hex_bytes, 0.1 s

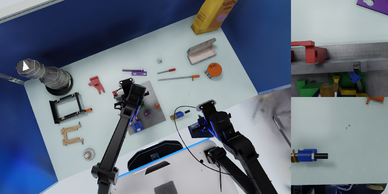R 253 774 34, -17 88 44, 93 0 36, 21. L -76 877 142, -14 91 39, 95 1 32, 15. Camera 968, 0 99 15, 100 0 0

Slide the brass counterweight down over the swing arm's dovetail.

800800800800800800C2F7D37D47DB7E380784BFFF
